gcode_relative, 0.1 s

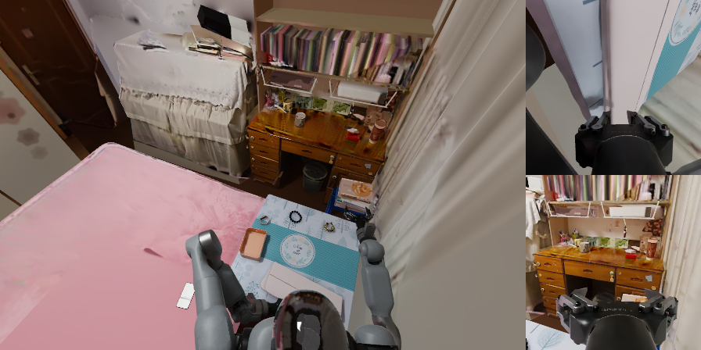R 654 -394 281, 97 -9 -24, -9 -100 0, 102. L 194 -47 62, 12 -83 -54, 70 -32 64, 30. Camera -46 66 1332, 66 4 -75, 2 -100 -3

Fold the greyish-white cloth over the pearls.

T2 G91 G1 X1.9 Y9.5 Z15.3 A0.0 B-0.2 C-0.1 S49.7
